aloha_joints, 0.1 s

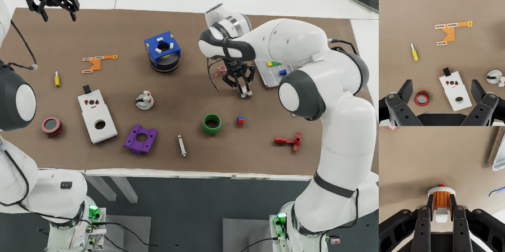R joints 21 34 6 -92 -14 89 29, 487 -215 35, -43 -43 -79, 15 -90 41, 26. L joints 1 0 -1 -98 0 97 -1, 554 443 306, -4 1 -100, 7 -100 -1, 88. Camera -181 9 1031, 44 0 -90, 3 -100 2
[0.017, 0.002, -0.021, -1.716, 0.003, 1.691, -0.012, 1.00, 0.360, 0.589, 0.112, -1.599, -0.245, 1.557, 0.514, 0.30]

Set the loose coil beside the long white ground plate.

[0.017, 0.002, -0.021, -1.716, 0.003, 1.691, -0.012, 0.78, 0.364, 0.555, 0.116, -1.606, -0.248, 1.540, 0.512, 0.00]
